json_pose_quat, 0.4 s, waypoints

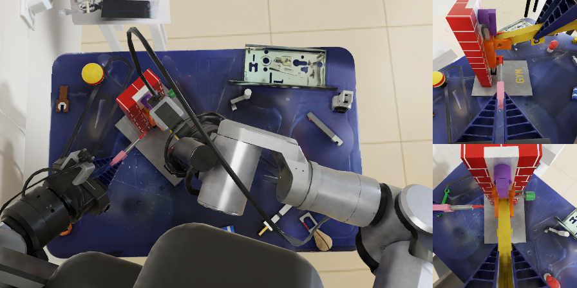R 306 108 186, 23 42 -88, 88 -48 0, 18. L 234 224 161, 75 -39 -53, -45 -89 1, 10. Camera 138 -1 1166, 18 5 -98, 28 -96 0
{"right": {"position": [0.306, 0.108, 0.186], "rotation": [0.125, -0.833, -0.496, -0.211], "gripper": 0.018}, "left": {"position": [0.234, 0.224, 0.161], "rotation": [0.115, 0.851, -0.203, 0.470], "gripper": 0.010}}

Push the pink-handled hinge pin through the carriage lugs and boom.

{"right": {"gripper": 0.000}, "left": {"position": [0.245, 0.221, 0.167], "rotation": [0.119, 0.849, -0.210, 0.469], "gripper": 0.000}}
